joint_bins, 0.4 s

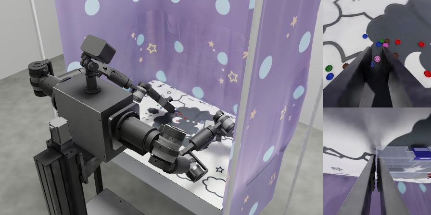R joints 139 -96 -71 -61 1 79 144, 601 -265 28, 53 21 -82, -39 92 -1, 2. L joints 0 95 45 -56 -72 29 -73, 633 93 18, 61 -19 -77, -28 -96 1, 16. Camera -773 -1010 1260, 63 53 -56, 64 -76 0

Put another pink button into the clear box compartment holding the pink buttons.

128 128 128 128 128 128 128 0 130 129 129 130 128 127 128 45
